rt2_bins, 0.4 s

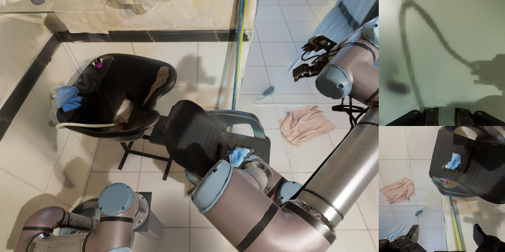R 373 -368 1119, 45 2 -90, 1 100 2, 88. L -70 705 63, 28 2 -96, -7 100 0, 23. Camera -189 37 1689, 54 2 -84, 1 -100 -2

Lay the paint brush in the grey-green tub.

0 128 128 128 128 128 128 0 129 128 114 128 128 128 255
